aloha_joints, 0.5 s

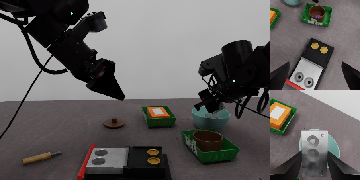R joints 8 82 37 18 7 -20, 410 -265 122, 88 1 -47, 20 -92 35, 40. L joints -42 80 67 -38 18 22, 247 19 193, 24 -64 -73, -94 -35 1, 83. Camera -224 4 307, 97 -7 -23, -7 -100 0
[-0.730, 1.389, 1.173, -0.657, 0.315, 0.379, 0.91, 0.143, 1.434, 0.638, 0.322, 0.114, -0.346, 0.44]

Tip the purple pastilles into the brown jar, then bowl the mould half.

[-0.730, 1.389, 1.173, -0.657, 0.315, 0.379, 0.91, -0.015, 1.599, 1.009, -0.147, -0.209, -0.712, 0.31]
